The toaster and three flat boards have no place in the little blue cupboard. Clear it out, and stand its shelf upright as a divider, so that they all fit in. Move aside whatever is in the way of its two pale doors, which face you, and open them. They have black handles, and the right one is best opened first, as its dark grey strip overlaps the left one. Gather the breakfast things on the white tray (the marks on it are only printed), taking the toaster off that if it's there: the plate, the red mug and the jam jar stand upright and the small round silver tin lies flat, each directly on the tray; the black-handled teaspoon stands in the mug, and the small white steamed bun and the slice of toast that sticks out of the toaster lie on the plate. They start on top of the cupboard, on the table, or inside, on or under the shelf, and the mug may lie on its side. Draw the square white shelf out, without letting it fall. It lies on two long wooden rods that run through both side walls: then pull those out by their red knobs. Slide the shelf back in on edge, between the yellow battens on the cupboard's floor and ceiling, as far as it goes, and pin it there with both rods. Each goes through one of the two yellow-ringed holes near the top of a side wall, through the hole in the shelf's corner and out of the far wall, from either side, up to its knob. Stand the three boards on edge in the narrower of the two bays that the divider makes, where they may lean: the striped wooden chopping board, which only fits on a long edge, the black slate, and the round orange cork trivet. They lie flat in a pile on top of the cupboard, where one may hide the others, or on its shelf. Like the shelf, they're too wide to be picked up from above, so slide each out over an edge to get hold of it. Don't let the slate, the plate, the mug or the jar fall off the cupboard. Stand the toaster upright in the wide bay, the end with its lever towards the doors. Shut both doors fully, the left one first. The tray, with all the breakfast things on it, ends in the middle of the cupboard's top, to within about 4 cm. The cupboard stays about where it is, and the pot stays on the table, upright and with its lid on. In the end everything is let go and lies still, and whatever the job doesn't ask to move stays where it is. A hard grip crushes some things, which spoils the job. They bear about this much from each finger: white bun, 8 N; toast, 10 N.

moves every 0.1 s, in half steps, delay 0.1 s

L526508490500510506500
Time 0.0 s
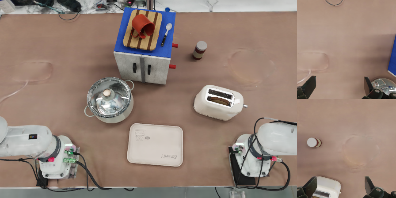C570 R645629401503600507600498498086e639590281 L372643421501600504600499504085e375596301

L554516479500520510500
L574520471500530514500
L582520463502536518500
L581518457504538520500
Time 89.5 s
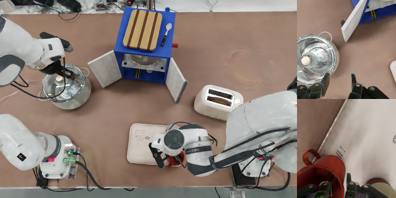C570 R531747270507600498453505588022e608596281 L417671340506598516592501460041e340609235

R496420502 L540426542472502512522
R492384512500496498500 L569408563466498516522
R492360520498494498500 L599408585464494520510
R490370538498490496500 L607462579480488518500
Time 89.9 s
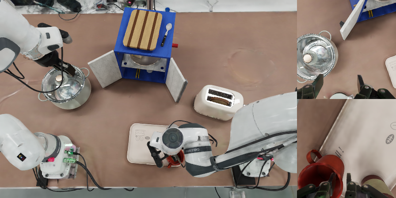C570 R529736271507600499453504588022e613594278 L421658342505600507592499460063e347603242

R487392554496488496500 L605510561494484514500
R487416562494486494500 L594544533508480508500
R491448546492488494500 L566538515512484504500
R487454546490488494500 L550538505520482498500
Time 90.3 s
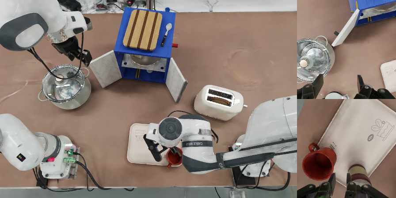C570 R526721281508600502448502585022e621592275 L435661349498600505594504466063e358595254

R485452548490486492500 L540542504526482496500
R481444556492484492500 L540554504532480496500
R483452544492486494500 L524546502526484498500
R483452550492484494500 L524550502528484498500
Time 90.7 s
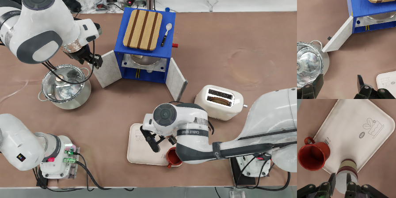C570 R523714289510599502444504583022e621592276 L443667349500599515597504474063e359595253

R485452556492482494500 L526550506532484498500
R485446566492480494500 L532556510536482496500
R487456554494484496500 L524546508530486498500
R491456558492482496515 L528550512530486498500
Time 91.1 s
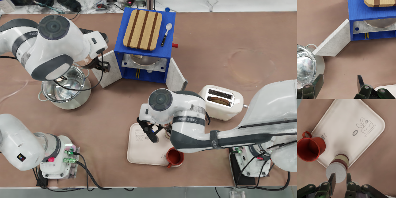C570 R521707298511599501439506579022e621592278 L449674349500596527598506482063e360595250

R493456562492478498515 L532554518532486496500
R495450570492476498514 L542562522534486496500
R495460558492480498500 L536554518528490498500
R499458560492480500500 L544560523524492498500e558490507
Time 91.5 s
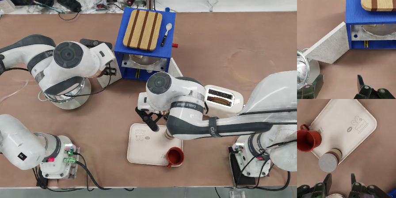C570 R520700308510599500433507574037e622592279 L453682350499591541599506489063e364595248

R503456562492478500500 L552566533524492496500e572486523
R505450568490474502500 L562576539526492496500
R507458554492478500500 L554566533520494496500
R509456556490478502500 L560570531516496496500
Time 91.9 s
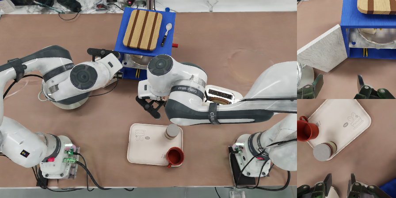C570 R520694318509600500426507567037e622592281 L459690353497585553600507494063e372594249

R511454558490476504500 L564570535516498496500
R511448566488474504500 L572574539518498494500
R511456550488480504500 L566562531512500494500
R509458552488480504500 L574564531510500492500
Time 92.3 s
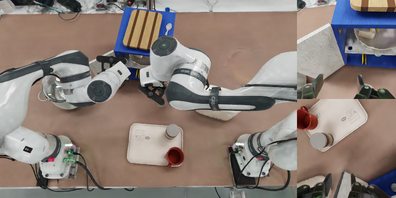C570 R521688329507600500420506560037e623592282 L464699358496579562600508497063e382592255

R507460554488478506500 L578566535512500492500
R505458562486476506500 L586572537516500490500
R503466548486482504500 L576564525508500490500
R497470554486482504500 L578568525506500492500
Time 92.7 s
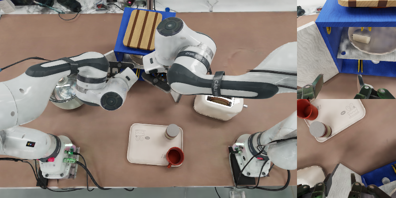C570 R523681340506600500416505553037e623592284 L471707362496572570600507498063e390592268

R491476558486482506500 L580570531508498492500
R489476570486480506500 L586576535512498490500
R491482556488484504500 L578570523506498490500
R489484560488484504500 L582580523506500490500
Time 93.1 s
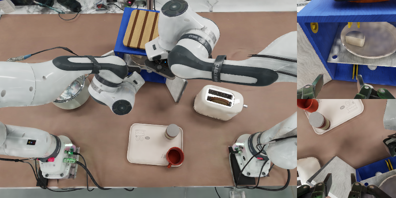C570 R524677350504600499412504548037e621592287 L478714367496565576600507499063e394594287

R487486566490484504500 L584582525508500490500
R487484576490482504500 L588586527514500490500
R489488562492486502500 L576576517510500492500
R489492570492486502500 L576582517510500492500
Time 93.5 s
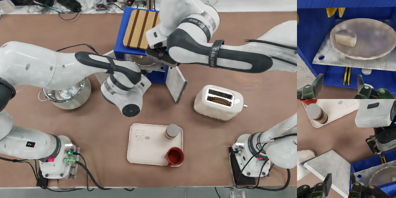C570 R523675361502600498410502544037e619594292 L485722372496559580600505501063e400601305

R487494576494486500500 L578584521512500492500
R489492588496484500500 L582586527518498492500
R489494570496486500500 L572576519514500494500
R489496574496486500500 L572580517512500494500
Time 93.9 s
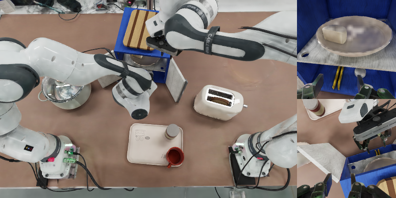C570 R522674372501600499409501541037e615597298 L492730376496553585600504502063e408610316

R489494578496486500500 L570578521512500492500
R491492590496486502500 L570578529516500492500
R491494574496488502500 L560568521512500494500
R491496572496488502500 L548558513508502494500
